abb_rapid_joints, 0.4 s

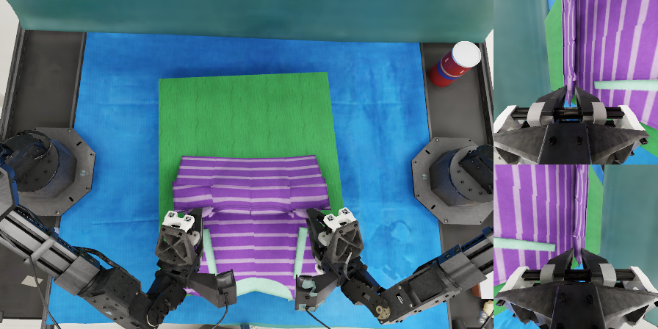R joints 42 13 22 -56 78 50, -102 -105 148, 70 44 -56, 60 6 80, 12. L joints -41 18 14 50 86 -50, -106 110 147, 77 -29 -58, -60 -1 -80, 12. Camera -157 33 816, 23 -2 -97, 2 -100 2
T_ROB_R: MoveAbsJ [42.1,12.8,22.4,-56.5,77.7,50.4], vmax, fine, tool0;
T_ROB_R: g_MoveTo 11.6;
T_ROB_L: MoveAbsJ [-41.2,17.7,14.5,50.1,86.4,-50.4], vmax, fine, tool0;
T_ROB_L: g_MoveTo 11.6;

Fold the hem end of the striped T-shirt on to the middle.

T_ROB_R: MoveAbsJ [43.9,16.4,21.8,-59.1,79.9,53.7], vmax, fine, tool0;
T_ROB_R: g_MoveTo 0.0;
T_ROB_L: MoveAbsJ [-42.7,20.7,13.3,52.1,88.1,-52.9], vmax, fine, tool0;
T_ROB_L: g_MoveTo 0.0;
